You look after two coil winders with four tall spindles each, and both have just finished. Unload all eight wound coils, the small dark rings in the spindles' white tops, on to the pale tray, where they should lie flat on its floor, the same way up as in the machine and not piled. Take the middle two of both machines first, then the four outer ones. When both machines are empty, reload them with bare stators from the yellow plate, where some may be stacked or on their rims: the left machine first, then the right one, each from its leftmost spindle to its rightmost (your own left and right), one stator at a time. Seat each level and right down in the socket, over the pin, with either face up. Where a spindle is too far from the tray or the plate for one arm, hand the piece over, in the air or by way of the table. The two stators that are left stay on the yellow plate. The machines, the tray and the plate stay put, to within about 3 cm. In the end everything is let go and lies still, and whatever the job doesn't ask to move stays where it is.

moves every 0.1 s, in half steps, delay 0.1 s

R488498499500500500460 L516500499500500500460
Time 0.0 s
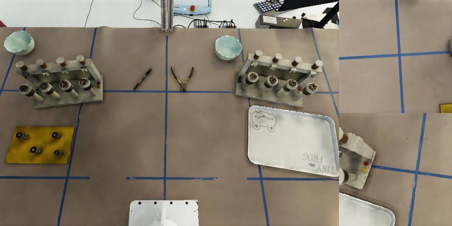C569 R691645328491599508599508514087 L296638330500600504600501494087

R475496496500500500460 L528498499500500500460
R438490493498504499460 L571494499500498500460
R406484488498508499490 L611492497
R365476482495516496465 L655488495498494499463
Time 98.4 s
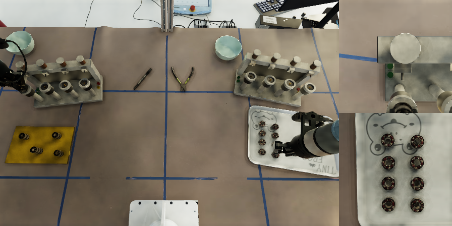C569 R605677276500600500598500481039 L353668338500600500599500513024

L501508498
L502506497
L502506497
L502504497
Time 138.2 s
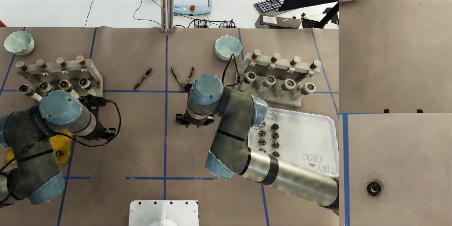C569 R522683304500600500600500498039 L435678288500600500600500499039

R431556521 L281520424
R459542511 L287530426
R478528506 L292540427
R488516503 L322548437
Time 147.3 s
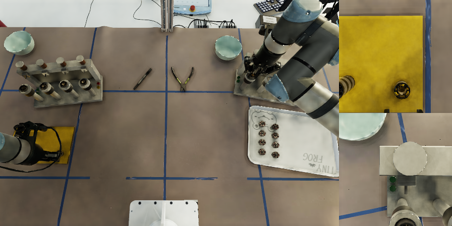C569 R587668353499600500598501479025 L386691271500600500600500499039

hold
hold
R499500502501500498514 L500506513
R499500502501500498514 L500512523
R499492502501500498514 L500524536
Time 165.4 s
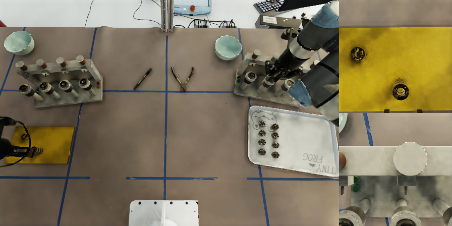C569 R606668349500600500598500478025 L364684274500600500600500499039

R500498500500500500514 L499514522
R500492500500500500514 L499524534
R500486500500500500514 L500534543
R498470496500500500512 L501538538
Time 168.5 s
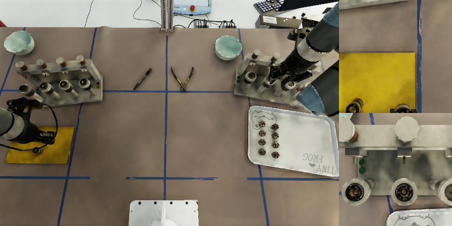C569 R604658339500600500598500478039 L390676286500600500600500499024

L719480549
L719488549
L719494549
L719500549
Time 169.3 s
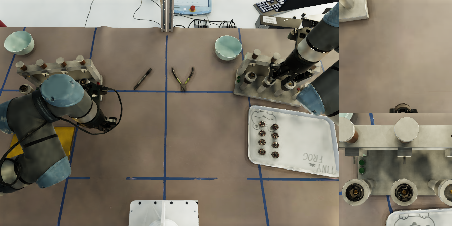C569 R604658339500600500598500478039 L442675299500600500600500499024

L719524549
L719530549
L718534548
L718540548
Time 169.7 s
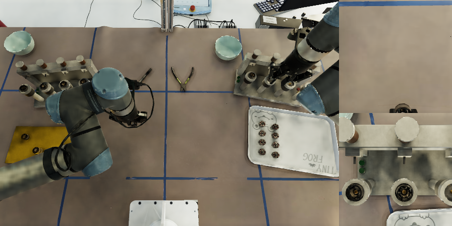C569 R604658339500600500598500478039 L468678305500600500600500499024

L716548547
L713554547
L688562540
L664570535
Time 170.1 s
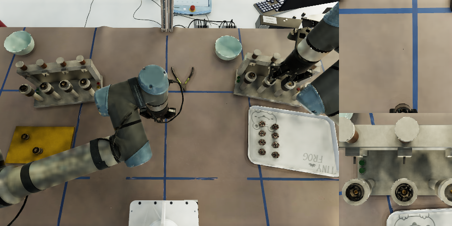C569 R604658339500600500598500478039 L494684311499600500600501499024

L619572525
L581572516
L548562509
L528554503
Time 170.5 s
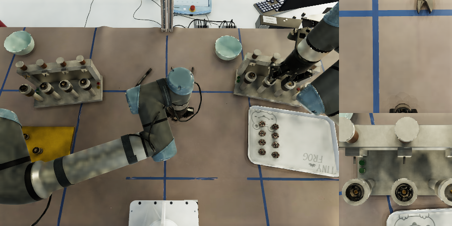C569 R604658339500600500598500478039 L509692315499600500600501499024

L516540499
L508530499
L507518498500500500515
L506510499500500500515
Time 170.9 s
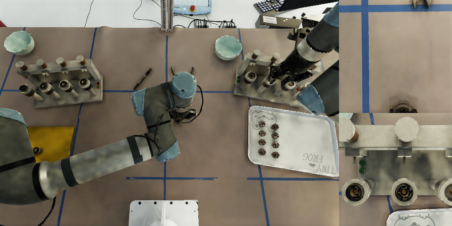C569 R604658339500600500598500478039 L511698315499600500600501499024

L506504499500500500515
L506500499500500500515
L504500498500500500514
L504498498
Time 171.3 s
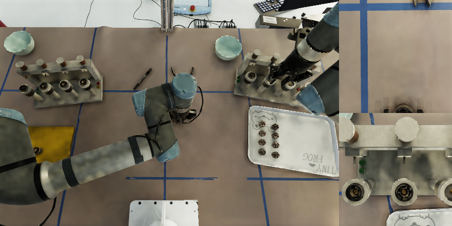C569 R604658339500600500598500478039 L511699315499600500600501499039

L504500498
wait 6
R488502496 L499486502
R475506493 L499474502
R439516481500498500500 L487444497
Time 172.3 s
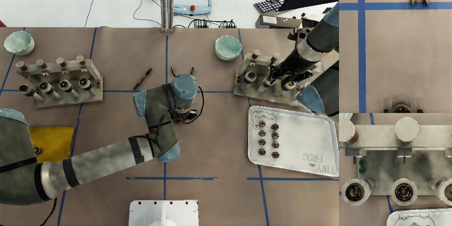C569 R604658339500600500598500478039 L512699315499600500600501499039

R405522470 L474416495
R363532456500492500500 L431404485
R330540446500490500500 L394400474
R311546438500486500500 L354412464
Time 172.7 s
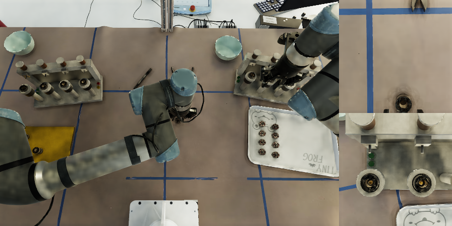C569 R594661336500600500598500479039 L509691314499600500600501499039

R297550433500486500500 L326424455
R291554431500484500500 L305440449
R289556430502484501500 L293452445
R289562430500482500500 L287462443
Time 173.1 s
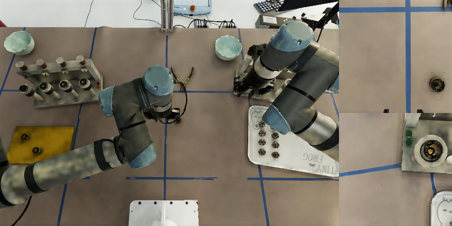C569 R571667329501600500599499485039 L491681309499600500600501499039

R291566428500482500500 L283470442
R292570429499482502500 L283476442
R292572429499484502500 L283482442
R298576431499486502500 L283488442
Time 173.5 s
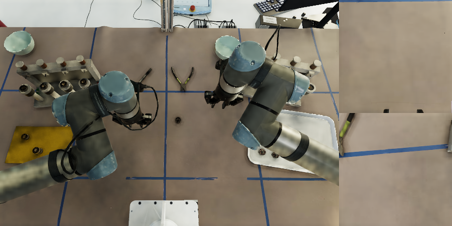C569 R546675321501600500600499492039 L465678302499600500600501499039

R304578433500486500500 L284492440
R328574442502490501500 L284498440
R350568449502492501500 L284502440
R385554460 L284506440
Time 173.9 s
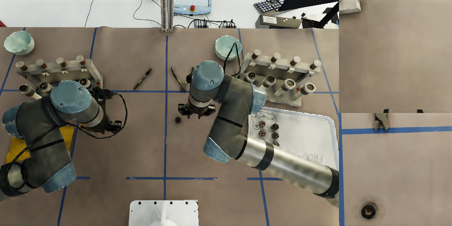C569 R524684313500600500600500497039 L440677295499600500600501499039

R412542470 L284510440
R442528481 L285516439
R464516488 L287520440
R479508494 L287526440
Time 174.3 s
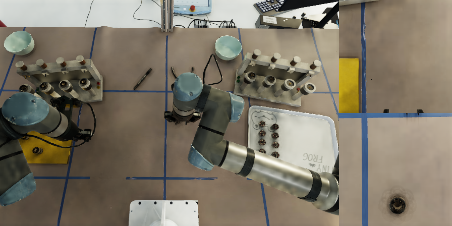C569 R513689309500600500600500499039 L414679287499600500600501499039

R488504496 L287528440
R492502497 L293530442
R494500498 L297532443
R496500499 L319530450
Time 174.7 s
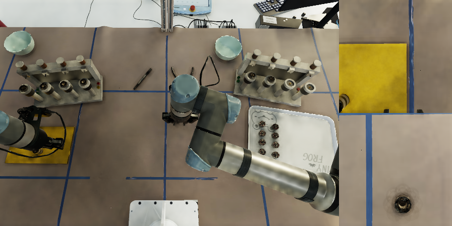C569 R511690309500600500600500499039 L389683280500600500600500499039

L343526455
L377520466
L405516473
L438510483
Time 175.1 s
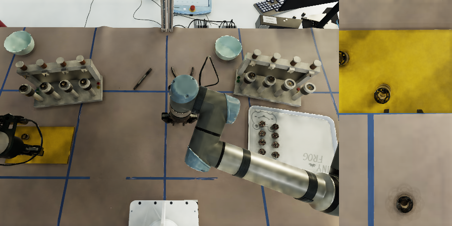C569 R510690308500600500600500499039 L370686275500600500600500499039

L460506490
L476502495
L487500497
L491500498
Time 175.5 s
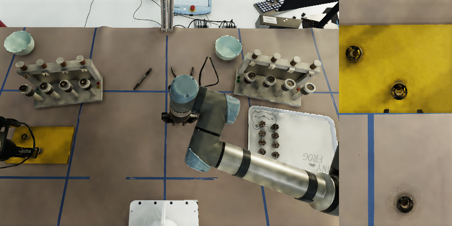C569 R510690308500600500600500499039 L365687274500600500600500499039

L493500500
L496500499
hold
hold
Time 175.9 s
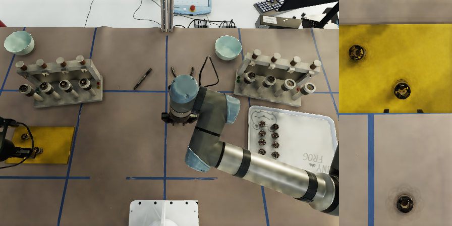C569 R510690308500600500600500499039 L364687273499600500600501499039

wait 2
R501508511
R500516523
R500530536
R499542544
R496544538
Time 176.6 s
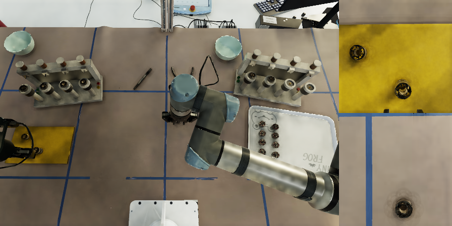C569 R511692310500600500600500499039 L363687273499600500600501499039

R498544529
R498536519
R497530510
R498518506500500500460
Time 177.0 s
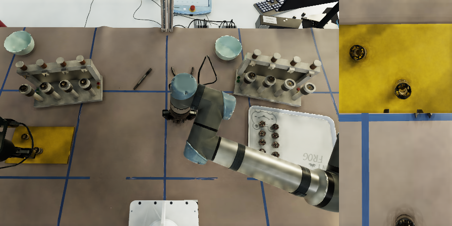C569 R511697314500600500600500499039 L363687273499600500600501499039

R498510503500500500460
R497504500500500500460
hold
R496500499500500500473
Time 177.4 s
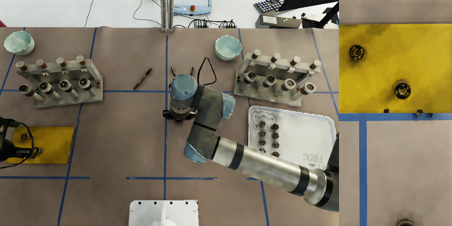C569 R511699315500600500600500499025 L364687273499600500600501499039

R497500500500500500475
R497500500500500500475
R498500499500500500475
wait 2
R500488500
R500474500
R514448501
R528424503
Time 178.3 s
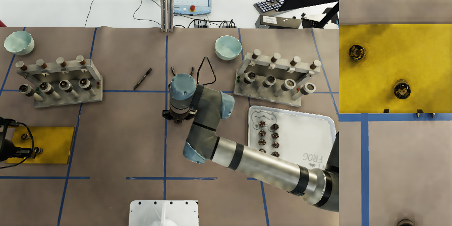C569 R510698315500600500600500499024 L364687273499600500600501499039

R574414511500502500490
R618414517
R660420524500506500490
R691426527500508500490
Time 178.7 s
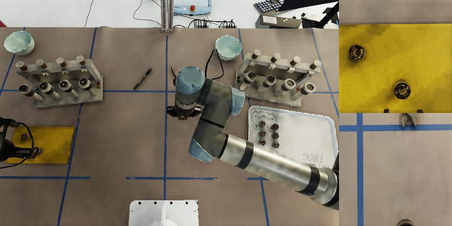C569 R517689315500600500600500499024 L364687273499600500600501499039

R711432530500510500490
R720434532500512500490
R725436531500514500490
R725436531500514500490
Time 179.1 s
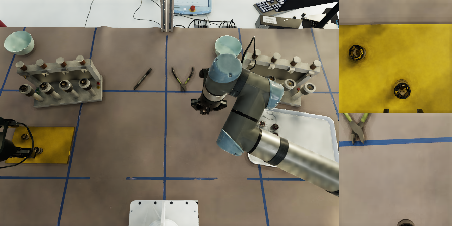C569 R541681319500600500600500495024 L364687273499600500600501499039

R728436531500514500490
R728436531500514500490
R727436530500514500490
R727436530500514500490
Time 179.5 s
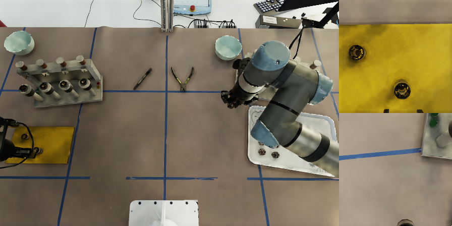C569 R568673323500600500599500489024 L364687273499600500600501499039

R726436534500514500490
R725436538500512500490
R716436557500512500490
R710434575500510500490
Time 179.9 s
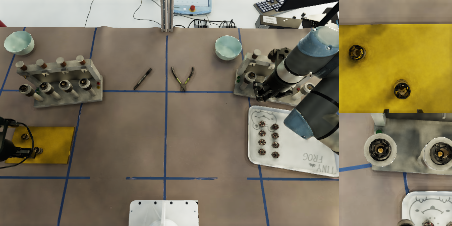C569 R594666327500600500599500484024 L364687273499600500600501499039

R683446590500510500490
R663458599500508500490
R623488586500506500490
R588512570
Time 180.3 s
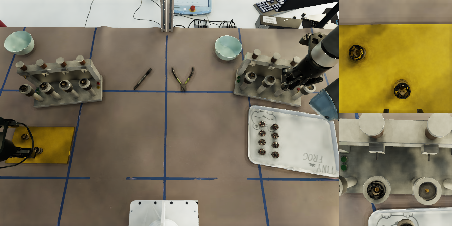C569 R617660337500600500598500480024 L364687273499600500600501499039

R556528545
R534536528
R519532515
R511528509
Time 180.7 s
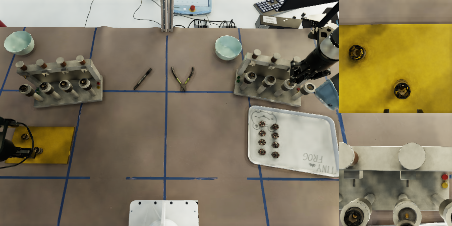C569 R625662344500600500598500479024 L364687273499600500600501499039

R505518504
R502512501
R502506501
R503504500
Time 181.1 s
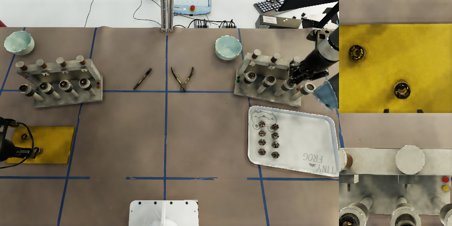C569 R626665345500600500598500479024 L364687273499600500600501499039

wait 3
R501504498
R501508498
R501512498
R501512498
R500512500
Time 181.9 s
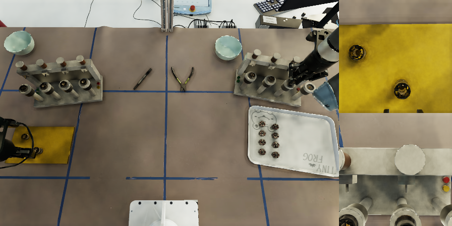C569 R626666345500600500598500479024 L364687273499600500600501499039

R500512500
R502510501
R502510501
R502508501
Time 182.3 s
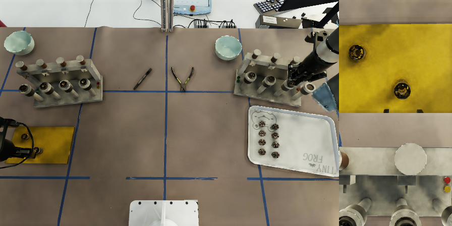C569 R626667345500600500598500479024 L364687273499600500600501499039

R500508500
R500506500
hold
hold
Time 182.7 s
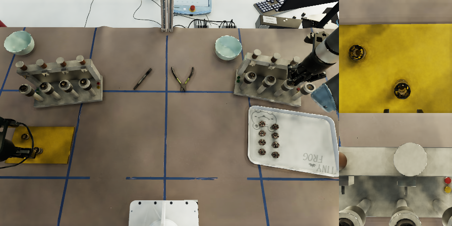C569 R626668345500600500598500479024 L364687273499600500600501499039

hold
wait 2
R500500500499500502515 L500506513
R500500500499500502515 L502512524
R500492500499500502515 L502522537
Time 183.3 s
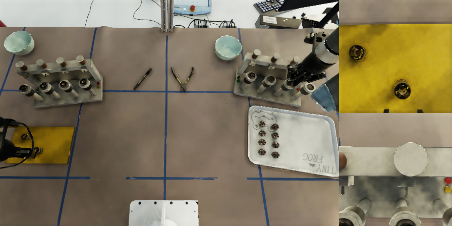C569 R626668345500600500598500479024 L364688274499600500600501499039

R500486500500500500515 L503532545
R498470496500500500512 L502536540
R498452493 L503538530
R492444471 L503532520
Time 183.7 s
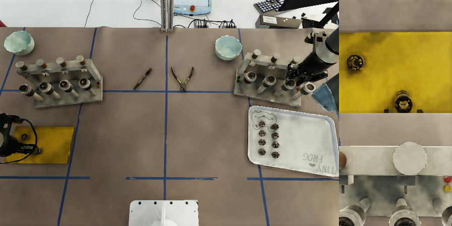C569 R626667344500600500598500479039 L363691278499600500600501499039

R487440447 L504526511
R488450440 L505516506500500497460
R486460439 L505510504500500497460
R490474454 L504506501500500497460
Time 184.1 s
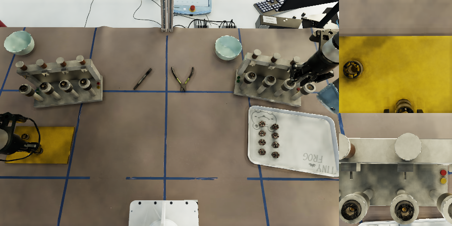C569 R625661340500600500598500479039 L363694280499600500600501499039

R493484470 L504502501
R495490484 L504500501500500500472
R499494492 L503500502500500500475
R498496496 L503500502500500500475
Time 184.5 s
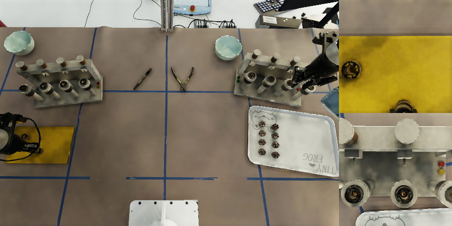C569 R624659336500600500598500479039 L364694280500600500600500499024

L502500501500500500475
hold
hold
hold
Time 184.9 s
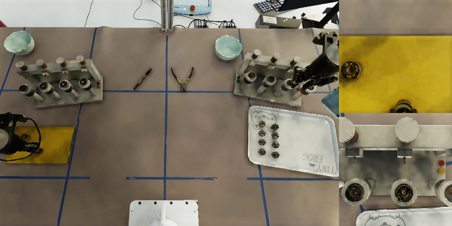C569 R624658335500600500598500479039 L364694280500600500600500500024

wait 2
L502488501
L502476501
L509454502
L516434502
L553424513
L590420521
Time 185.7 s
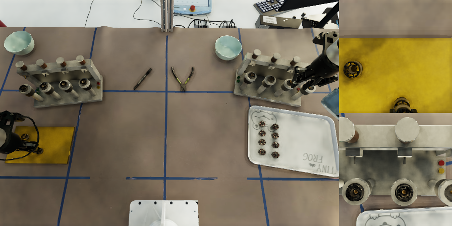C569 R624658335500600500598500479039 L365690280500600500600500500024

L634428532
L671434540
L692446546
L706454547
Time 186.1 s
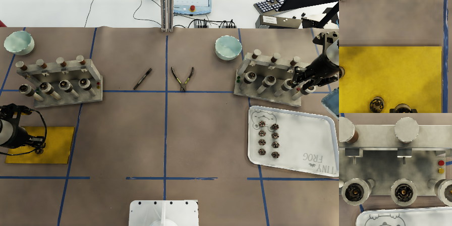C569 R624658335500600500598500479039 L378682284500600500600500500024

L713464547
L718470548
L719476549
L719482549
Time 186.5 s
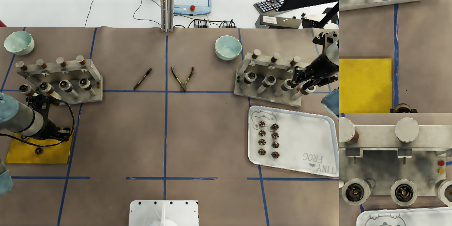C569 R624658335500600500598500479039 L403677290500600500600500500024

L719488549
L719494549
L719498549
L720504548
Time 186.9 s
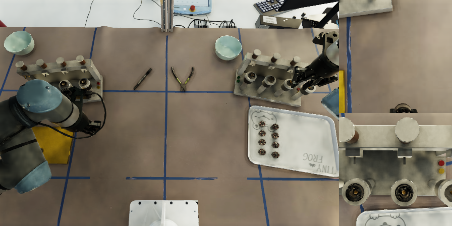C569 R624658335500600500598500479039 L429676296500600500600500500024

L720510548
L720514548
L719520549
L719524549
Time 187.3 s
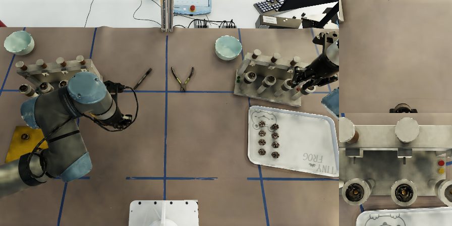C569 R624658335500600500598500479039 L455677302500600500600500500024

L718530548
L718534548
L716542547
L713548547
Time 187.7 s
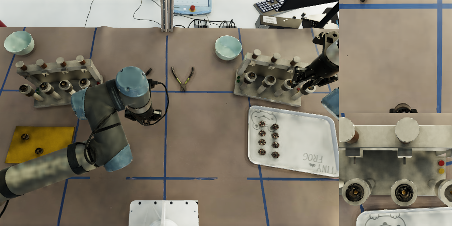C569 R624658335500600500598500479039 L481681308500600500600500500024

L688558540
L664566535
L619568523
L582570515
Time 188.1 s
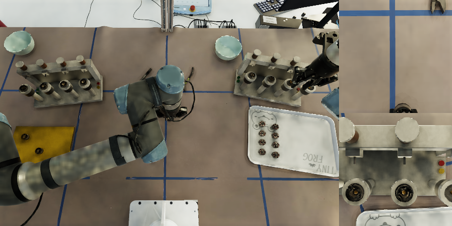C569 R624658335500600500598500479039 L504688314500600500600500500024

L548562506
L528554503
L516540499
L508530499
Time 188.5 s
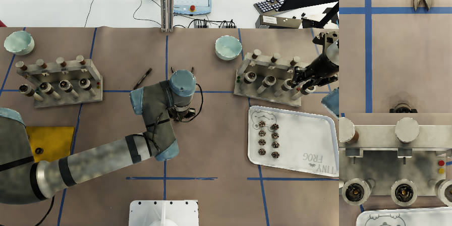C569 R624658335500600500598500479039 L511696315500600500600500500024

L507518498500502500515
L504510498500502500515
L504504498500502500515
L504500498500500500515
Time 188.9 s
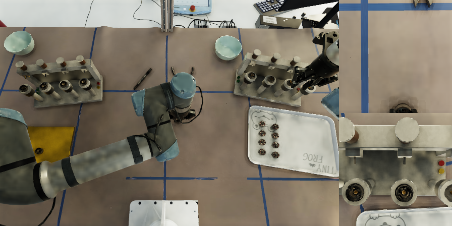C569 R624658335500600500598500479039 L511699315500600500600500499025

L504500498500500500514
L504498498
L504498498
L504498498
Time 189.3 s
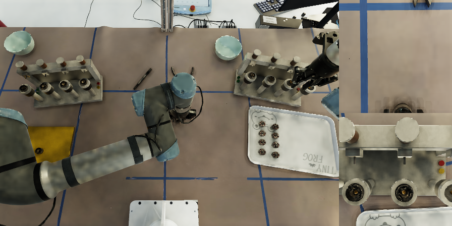C569 R624658335500600500598500479039 L511699315500600500600500499039

hold
hold
hold
hold
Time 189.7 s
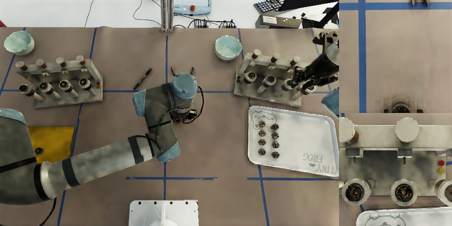C569 R624658335500600500598500479039 L512699315500600500600500499039

hold
R487502497 L499488502
R473502492 L499476502
R432506483 L484452495
R395508475 L467432490
R353512465500496500500 L420422479
R319518457500492500500 L381418467
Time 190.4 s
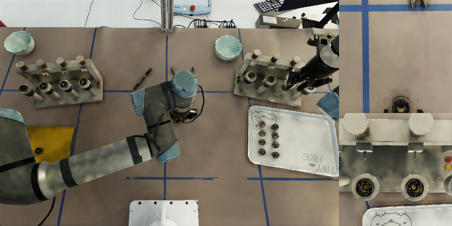C569 R617659334500600500598500479039 L511694314500600500600500499039

R298524451500490500500 L344422454
R283530448500488500500 L319428447
R279536447500486500500 L302436439
R277542446500486500500 L293442438
